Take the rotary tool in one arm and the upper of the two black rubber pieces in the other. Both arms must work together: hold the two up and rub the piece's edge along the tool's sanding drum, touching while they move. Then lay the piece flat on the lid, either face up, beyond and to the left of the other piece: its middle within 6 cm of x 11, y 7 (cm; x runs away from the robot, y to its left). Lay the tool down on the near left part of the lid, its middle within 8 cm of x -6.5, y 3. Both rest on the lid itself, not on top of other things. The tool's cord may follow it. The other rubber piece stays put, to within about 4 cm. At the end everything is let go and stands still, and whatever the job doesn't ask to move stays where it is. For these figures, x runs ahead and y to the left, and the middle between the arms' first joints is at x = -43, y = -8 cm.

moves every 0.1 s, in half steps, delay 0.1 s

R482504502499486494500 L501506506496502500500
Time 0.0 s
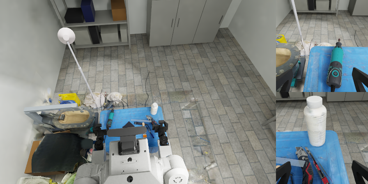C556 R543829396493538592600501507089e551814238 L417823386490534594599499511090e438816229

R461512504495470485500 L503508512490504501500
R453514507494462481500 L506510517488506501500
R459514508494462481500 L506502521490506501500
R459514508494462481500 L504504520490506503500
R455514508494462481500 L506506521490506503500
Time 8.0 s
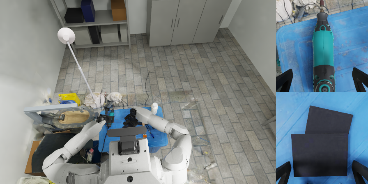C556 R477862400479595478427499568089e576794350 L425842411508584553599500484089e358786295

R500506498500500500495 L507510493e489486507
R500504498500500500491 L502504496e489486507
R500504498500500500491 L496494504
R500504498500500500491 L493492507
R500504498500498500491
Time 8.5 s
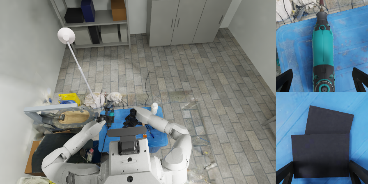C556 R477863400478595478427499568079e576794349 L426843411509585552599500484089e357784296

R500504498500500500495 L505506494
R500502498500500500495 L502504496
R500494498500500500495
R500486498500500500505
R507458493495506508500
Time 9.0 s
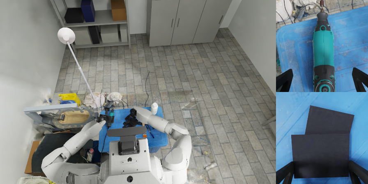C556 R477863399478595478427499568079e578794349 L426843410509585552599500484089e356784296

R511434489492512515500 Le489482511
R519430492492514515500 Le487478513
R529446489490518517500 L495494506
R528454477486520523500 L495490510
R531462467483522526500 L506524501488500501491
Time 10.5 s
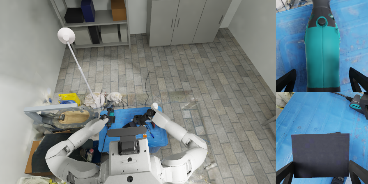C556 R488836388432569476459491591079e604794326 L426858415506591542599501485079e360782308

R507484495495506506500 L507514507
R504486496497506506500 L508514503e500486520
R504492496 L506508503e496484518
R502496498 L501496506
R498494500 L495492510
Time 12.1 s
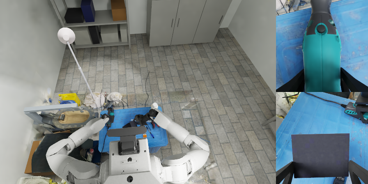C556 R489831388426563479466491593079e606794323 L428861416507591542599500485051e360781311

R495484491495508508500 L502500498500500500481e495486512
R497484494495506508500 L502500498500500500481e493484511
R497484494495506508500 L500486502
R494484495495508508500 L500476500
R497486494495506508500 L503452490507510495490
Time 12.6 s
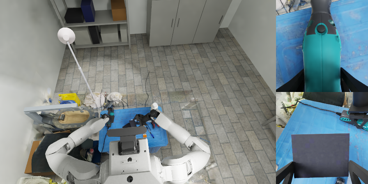C556 R487826387420557481472493596079e607795320 L427861415506591540599500484051e358778311

R497488494495506508500 L510428485515522489490
R496492496498504504500 L503434492515520491490
R496490496498504504500 L497444492517518492490
R496484496495506508500 L505446488519524488490
R497482494495508510500 L517450476520532484490
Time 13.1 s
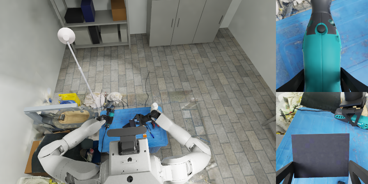C556 R486823387416551483477494597079e608795317 L430850409524586546593493465051e351771305

R497486492495506508500 L511458475521530486490
R495488491495506506500 L504460480523528486490
R494484495495508508500 L508460477522530484490
R494482495495508508500 L513464473522530484490
R495484491495506508500 L515464473522530484490
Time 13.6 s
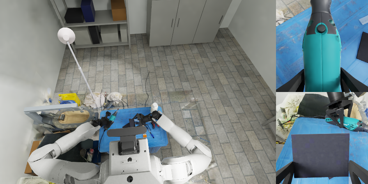C556 R486818386412545487484496599079e609796314 L433844401547574548579490439051e343763297

R495484491495506508500 L517462474522530484490
R495482493495506510500 L517464472520530484490
R494484495495506508500 L517464470520530482490
R492484495495506508500 L517464470520530482490
R478500500497504506500 L517466468520530482490
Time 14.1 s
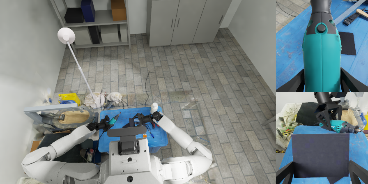C556 R485814385408539491489499599079e608798311 L437838392568560543558492419051e340758292

R461516506 L517466470522530482490
R453522507 L515468471520528484490
R459516512 L514470477516524485490
R470508515 L514472483513520487490
R483504512 L511476493509510489490
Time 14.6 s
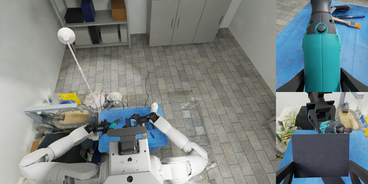C556 R476817386407536491490499599079e602802312 L439834385582548532537498407051e339757290

R487508507 L508480501505504492490
R485508505 L506484503505500494490
R485510505 L506484503505500494490
R483506506 L508482503505500494490
R483508506 L508482503503502494490
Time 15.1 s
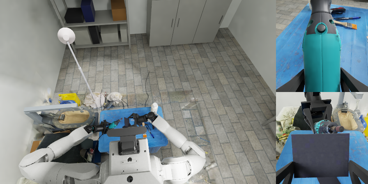C556 R474818388407537491490499599079e599803314 L440834384583546532536499407051e339757289

R485508507 L506484505
R487506505 L503488506
R492502503e486508499 L502494504
R496502502
hold
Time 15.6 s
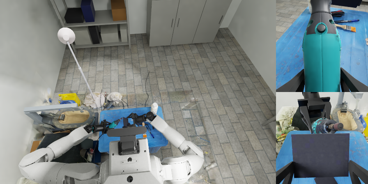C556 R472819389407537492491498600079e597804315 L440832385584544531535499406051e339756290

R498504498
R500504498
R500502498
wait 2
R496504498
R494506495
R494506495
R494504497
R492498499
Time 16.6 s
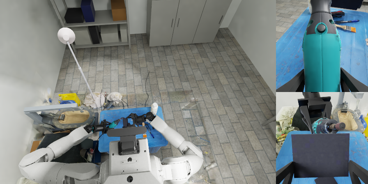C556 R471820388407537491490499599079e596805314 L440832385584544531535499406051e339756290

R490490501 L500500500500500502490
R493490505 L500500496
R497492512 L501500494
R498492520 L501502488500500504490
R497494526 L500502484
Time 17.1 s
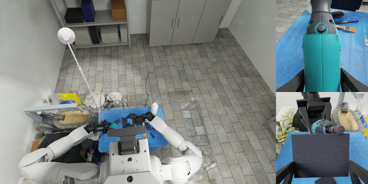C556 R469819389408537491490499600079e595805316 L441832384584545532536500407051e338756289

R497496530 L500504478498500504490
R497494530 L500504478
R498494524 L498506482498500504490
R496496518 L498508484
R496498504 L497508494498500504490
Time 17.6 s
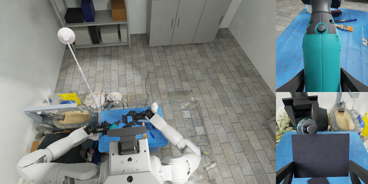C556 R469819395408537492491499600079e593805319 L441831381583546531535500406051e338754288

R497500494 L498508500
R498498484 L497506506498500504490
R500498476 L497504512
R501496470 L496504520497498506490
R501496470 L498502522
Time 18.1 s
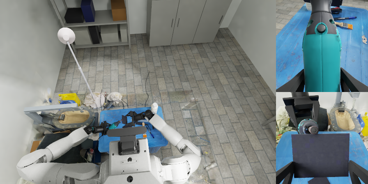C556 R469820392408538492491499600079e593806317 L440832382582549530535499407051e338754288

R502496478 L500500518
R502496484 L501500514
R504496496 L501500506500500504490
R505494507 L502500500
R502492516 L503500492
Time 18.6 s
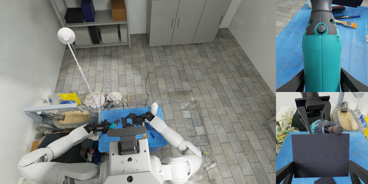C556 R469820388408537491490500600079e594805316 L440832384581551531536499407051e338755289

R500494524 L501500486
R499494532 L502502480500502504490
R497494530 L498504478
R496492524 L498506482
R496492518 L497508486496500504490
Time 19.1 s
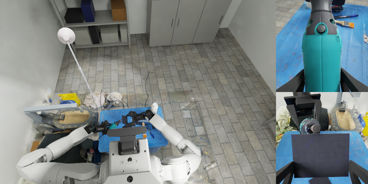C556 R469820394408538492491500600079e593805318 L441831381580551530535500406051e338754288

R498496504 L497508494
R496500496 L498506500
R497498486 L497506506498500504490
R500498478 L497504514
R501496468 L496504520499498506490
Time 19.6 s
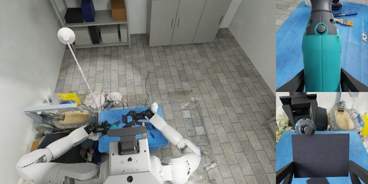C556 R469820394408538492491499600079e593805318 L440832381579553529535499406051e337754288

R501496468 L498502522
R502496476 L498500518
R502496484 L499500514
R504494498 L499500506500500504490
R505494509 L502502498
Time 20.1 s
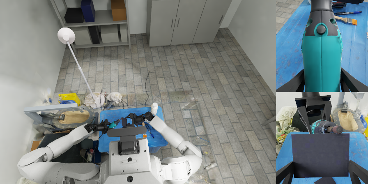C556 R469820388408537491490499600079e594805315 L440832384578555530536499407051e338754290

R504494519 L503500492
R502492524 L503500486500500504490
R500494522 L501502486
R498492516e487506507 L497504488
R497494514 L495508489
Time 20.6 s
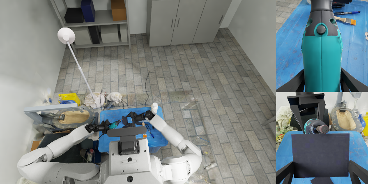C556 R470819392408537491490500600079e594805317 L441831383577556530536500407051e338754290

R496496518 L497508486
R499498514 L499508486498502502490
R499496512 L499506486496502504490
R499496514 L497506488
R499496510 L497504492
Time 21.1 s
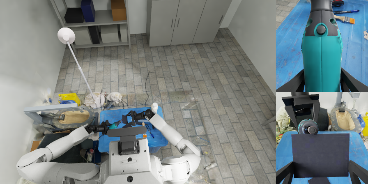C556 R469819394408538491491500600079e592806318 L441832381577557529536499407051e337753289

R497494506 L499504494
R500496502 L498504496
R500494502 L498504496
R498494502 L498504498
R500494502 L498504498
R500496502 L498504496
L498504498
L498504498
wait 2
R499510528500500498500 L505504472
R498520556501500494500 L507506446
R498520564501502494500 L510506441
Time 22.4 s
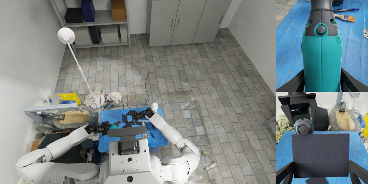C556 R469821399408538491490500600079e590805321 L441832377576558529536500407051e337753288

R480530538502502480500 L512516457495500510490
R463548512501502468500 L514522479494498521490
R448556499502502462500 L523520488494498523490
R445548505502504464500 L534522485492502521490
R451546511504506462500 L536526485492502523490
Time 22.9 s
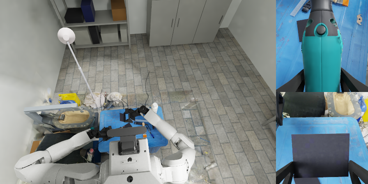C556 R461832404420560493492501600079e581804332 L443840368564573524536499407051e337754287

R452546513504504462500 L533528489491502525490
R451546509504504462500 L533526491494502523490
R449548509504504462500 L535526491494502523490
R447546509504504462500 L533528489492502523490
R449546509504504462500 L531528489492502523490e530544539
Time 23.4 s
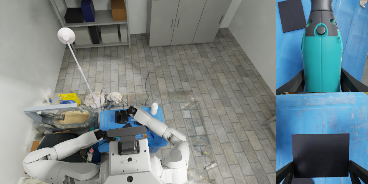C556 R450845405445583497496501600079e568802342 L448848363545588517536499407051e342761295

R459546510503504468500 L525532494494502520490e529540533
R469542509503502474500 L520536500497500514490
R481538506502502480500 L512534497497500510490
R494538503501502486500e468506499 L506530497497500508490
R500532502501502490500e477510492 L504524498497500506490
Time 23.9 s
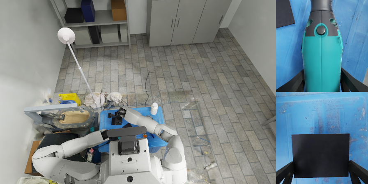C556 R442855407462593500497499600079e555800349 L452856362535593512536499407051e347768301

R502530498499502494500 L502520502
R503530492497500494500 L502516502500500504490e506498519
R503526494499500494500 L502514500e504496519
R501522494 L503508506
R500518498500502496500 L505506513502500502490
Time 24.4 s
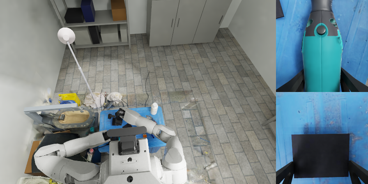C556 R443860407466594499498500600079e552801348 L452860361532594511536499407051e348769303

R502520498501502494500 L501510508
R504518498 L501508506
R502512498e493508489 L501506506
R502506498e493508489 L500506504
R502506496 L502504504
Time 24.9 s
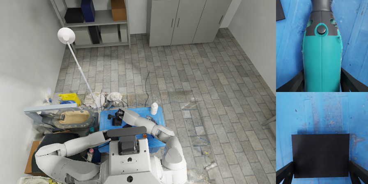C556 R443862408468595501499499600079e550801348 L452861362532594511536499407051e349769304

R503508492 L502504502
R503508494 L500504504
R502506496
hold
hold
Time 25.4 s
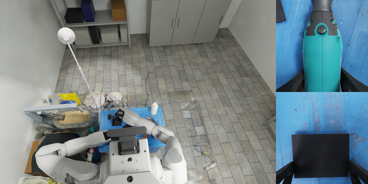C556 R443863407468595500499499600079e550802347 L453861362532594511536499407051e349769304

hold
hold
R500500500500500500514 L500502500500500502525
R500500500500500500512 L500502500500500502525
R500500500500500500509 L498502500500500502521
L496500498
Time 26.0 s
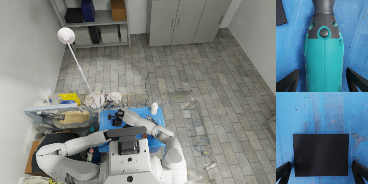C556 R443863407468595500499499600089e550802347 L454861363532594512536500407074e349770304

L494502497
L496502498
hold
R504464500501500510500 L488468495505500488500
R508430501500500520500 L479436492509500475500
R534418501499500526500 L457424488511500469500
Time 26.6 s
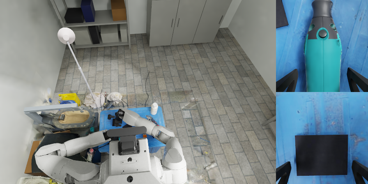C556 R442856406462592499499500600089e554803345 L454855362540590514534499406074e346765300

R561432508501500526500 L440430492511498473500
R576444504501500526500 L439434488511498473500
R579454496500500524500 L443430488511498471500
R547476493499500514500 L461460490506498482500
R519494494e514508483 L477492492
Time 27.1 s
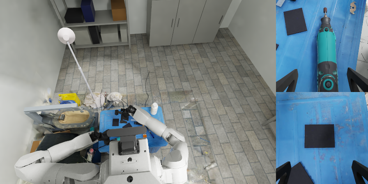C556 R457841408444583501500499600089e569804340 L441839361559577523536501407074e336751286

R495500493e493506493 L503502494
R490498495 L509500495
R496498498 L506500497
L502502496
hold
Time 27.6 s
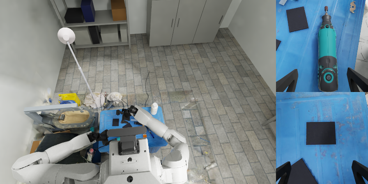C556 R456842407444583500499500600089e571804338 L441839361559577523536500407074e335749284

hold
hold
hold
hold
hold
